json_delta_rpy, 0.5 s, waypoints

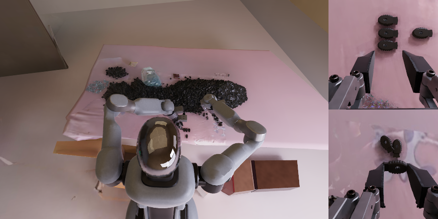R 536 -405 60, 4 -40 -92, -99 -11 0, 29. L 476 -130 44, -2 -43 -90, -100 -1 3, 37. Camera -196 -27 1273, 56 3 -83, 5 -100 0

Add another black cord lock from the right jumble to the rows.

{"right": {"position": {"x": -23.6, "y": 42.4, "z": 9.0}, "rotation": {"roll": 2.7, "pitch": -0.4, "yaw": 30.8}, "grip": 0.23}, "left": {"position": {"x": 2.8, "y": 111.2, "z": 24.4}, "rotation": {"roll": 1.7, "pitch": -0.6, "yaw": 10.9}, "grip": 0.26}}
